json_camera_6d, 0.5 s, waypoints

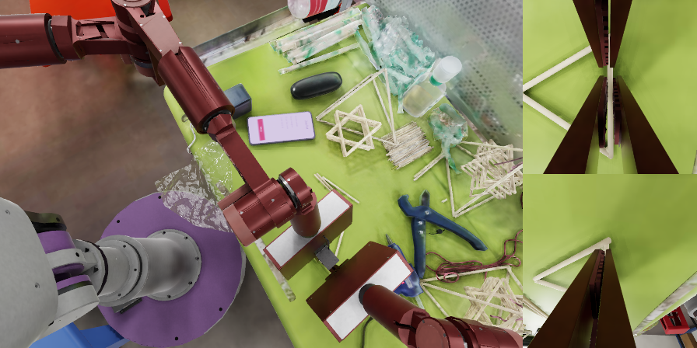R 140 192 605, -17 4 99, -77 62 -15, 0. L 115 168 614, 24 51 82, -77 62 -16, 4. Camera 655, 0 -26 -97
{"right": {"position": [0.140, 0.192, 0.605], "rotation": [0.618, 0.783, 0.074, -0.769, 0.622, -0.152], "gripper": 0.000}, "left": {"position": [0.115, 0.168, 0.614], "rotation": [0.591, 0.596, -0.544, -0.769, 0.619, -0.157], "gripper": 0.004}}

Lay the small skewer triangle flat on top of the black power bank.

{"right": {"position": [0.101, 0.192, 0.604], "rotation": [0.616, 0.785, 0.067, -0.770, 0.618, -0.160], "gripper": 0.000}, "left": {"position": [0.076, 0.167, 0.612], "rotation": [0.584, 0.602, -0.545, -0.777, 0.610, -0.158], "gripper": 0.000}}
